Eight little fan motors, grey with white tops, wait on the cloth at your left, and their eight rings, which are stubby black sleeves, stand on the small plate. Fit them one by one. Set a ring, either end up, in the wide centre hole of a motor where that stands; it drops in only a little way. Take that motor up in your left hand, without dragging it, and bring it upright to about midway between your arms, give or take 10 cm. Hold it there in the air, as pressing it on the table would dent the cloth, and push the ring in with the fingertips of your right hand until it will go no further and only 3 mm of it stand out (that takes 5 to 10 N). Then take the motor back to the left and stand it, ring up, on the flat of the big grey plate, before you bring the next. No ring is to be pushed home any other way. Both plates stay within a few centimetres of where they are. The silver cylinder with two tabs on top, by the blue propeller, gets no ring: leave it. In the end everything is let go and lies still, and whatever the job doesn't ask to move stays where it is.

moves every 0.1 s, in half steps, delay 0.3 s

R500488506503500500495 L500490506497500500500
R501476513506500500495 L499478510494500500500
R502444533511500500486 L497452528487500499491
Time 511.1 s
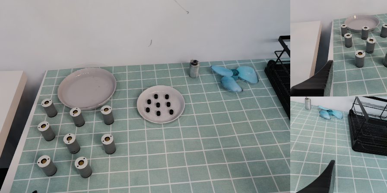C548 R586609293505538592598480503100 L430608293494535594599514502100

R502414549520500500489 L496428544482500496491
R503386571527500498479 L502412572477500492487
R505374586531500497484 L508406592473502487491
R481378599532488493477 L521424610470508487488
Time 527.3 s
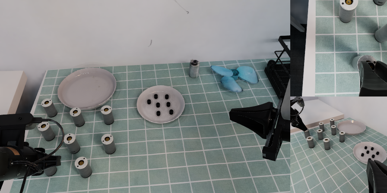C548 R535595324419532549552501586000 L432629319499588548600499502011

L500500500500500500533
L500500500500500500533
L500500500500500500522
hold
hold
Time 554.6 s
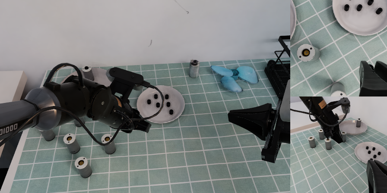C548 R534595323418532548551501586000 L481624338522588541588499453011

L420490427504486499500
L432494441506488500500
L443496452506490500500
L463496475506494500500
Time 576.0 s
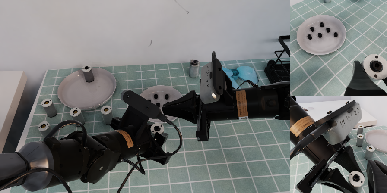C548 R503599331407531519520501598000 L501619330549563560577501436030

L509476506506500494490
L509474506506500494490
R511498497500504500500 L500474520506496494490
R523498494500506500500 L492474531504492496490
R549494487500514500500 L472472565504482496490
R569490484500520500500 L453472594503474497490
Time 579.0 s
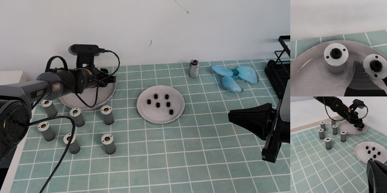C548 R534595323419532548551500586000 L455636398511564576599500486030

hold
hold
hold
hold
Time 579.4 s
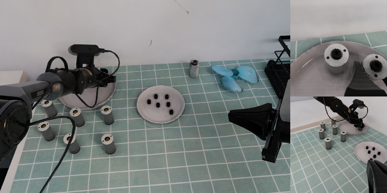C548 R534595323419532548551500586000 L455636398511564576599500486030

hold
hold
hold
hold
hold
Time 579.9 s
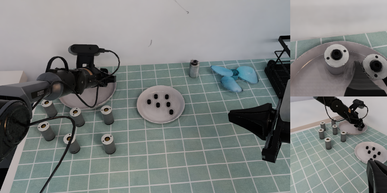C548 R534595323419532548551500586000 L455636398511564576599500486030

hold
L500502497499500501514
L501502499499500501509
L500500500500500500505
L501492501
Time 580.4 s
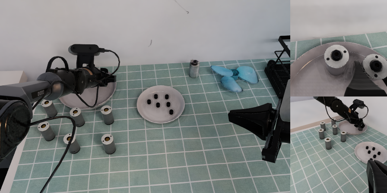C548 R534595323419532548551500586000 L455636398511564576599500486032

L501484504
L501484504
L501484504
L501476499
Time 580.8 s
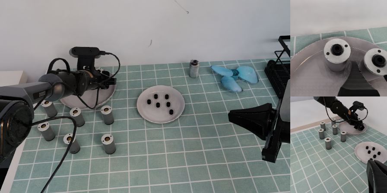C548 R534595323419532548551500586000 L455638398510566575599500486038

L500466494
L498446482
L496422470
L501404459501502499500
L507398453
L525414449492506500500
L544434447486508500500
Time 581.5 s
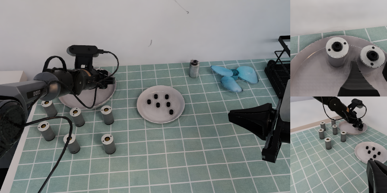C548 R534595323419532548551500586000 L454632393510566574599500486038

L572462447475514503500
L587476451470518504500
L596484454469520506505
L596492457470522507505
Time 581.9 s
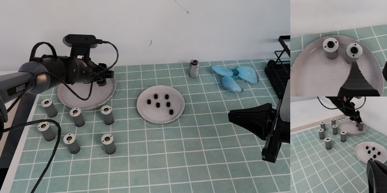C548 R534595323419532548551500586000 L458623386512572569598500483038

L596512463476522507500
L597526467480522506500
L592538475489522503500
L588544482496520501500
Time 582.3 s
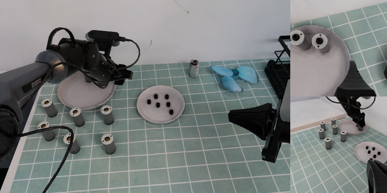C548 R534595323419532548551500586000 L473622379516583554596500472042

L572538490500516500500
L564532495503514497500
L545514503507510496500
L531502505508506497500
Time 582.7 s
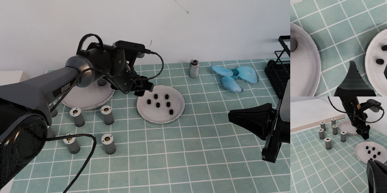C548 R534595323419532548551500586000 L487633374518588543592500461042

L521490507507502496500
L514486506507502496500
L511484506507502496500
L510482507507502496500
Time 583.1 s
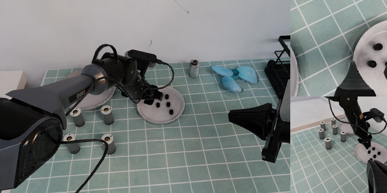C548 R534595323419532548551500586000 L492637373520588542591500458042

L509484506506502497500
L507484504
L507484504
L507484504
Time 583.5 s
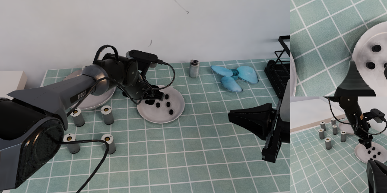C548 R534595323419532548551500586000 L492637374520588543590500457042

L507484504
L507484504
L507484504
L507486504
L507488501
L507488501
L507488501
L504488501
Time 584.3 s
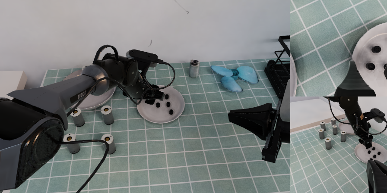C548 R534595323419532548551500586000 L493637374521587544590500457042

L504488501
L504488501
L504488501
L504488501
L504488501
L504490501
L503496500
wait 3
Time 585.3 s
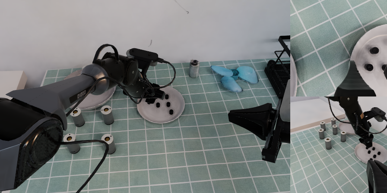C548 R534595323419532548551500586000 L493636374521587545590500457042

L506504497500500500490
L510510496500502500490
L511516494500502500483
L508522494500502500488
L503526494497500500494
L500528494
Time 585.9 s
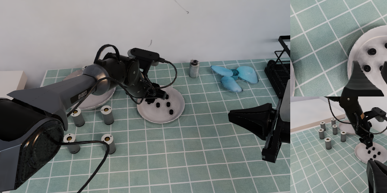C548 R534595323419532548551500586000 L494635374522586545590500456030

L497528494
L497530494
L496530493
L496530493
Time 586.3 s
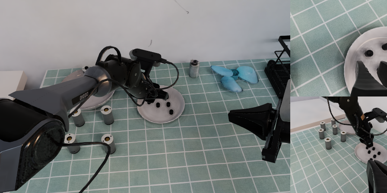C548 R534595323419532548551500586000 L495636374523586546590500456022

L496528493
L497526494
L496526496
L496524496
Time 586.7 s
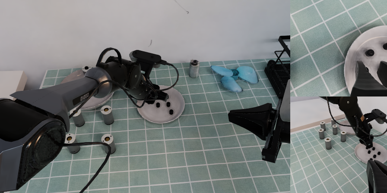C548 R534595323419532548551500586000 L495637374523586546590500456022

L496522496
L496520496
L496520496
L496520496
